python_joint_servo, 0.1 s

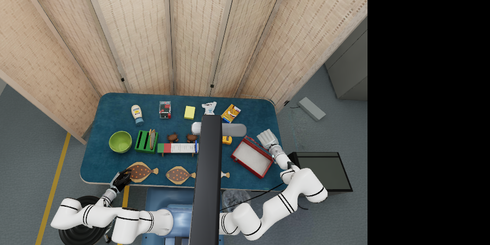R joints 43 -41 -8 -89 -81 42 -8, 429 -474 201, -2 -15 -99, 92 38 -8, 19, tips -30 84 133, -35 118 132, -30 80 72, -46 84 67, -64 89 60. L joints -10 -70 13 -84 99 66 -120, 257 330 138, 64 -58 50, 67 11 -73, 23, tips 34 81 133, 39 120 131, 32 81 71, 49 85 65, 65 90 57. Camera 4 31 1297, 45 -1 -89, 2 -100 2
right.servo_j([0.753, -0.712, -0.138, -1.557, -1.412, 0.737, -0.144])
right.gripper.move(0.019)
right.move_thumb(-0.030, 0.084, 0.133)
right.move_index(-0.035, 0.118, 0.132)
right.move_middle(-0.030, 0.080, 0.072)
right.move_ring(-0.046, 0.084, 0.067)
right.move_little(-0.064, 0.089, 0.060)
left.servo_j([-0.167, -1.227, 0.224, -1.472, 1.732, 1.149, -2.089])
left.gripper.move(0.023)
left.move_thumb(0.034, 0.081, 0.133)
left.move_index(0.039, 0.120, 0.131)
left.move_middle(0.032, 0.081, 0.071)
left.move_ring(0.049, 0.085, 0.065)
left.move_little(0.065, 0.090, 0.057)

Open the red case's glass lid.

right.servo_j([0.796, -0.748, -0.166, -1.381, -1.582, 0.705, 0.092])
right.gripper.move(0.000)
right.move_thumb(-0.030, 0.083, 0.133)
left.gripper.move(0.028)
left.move_thumb(0.034, 0.082, 0.133)
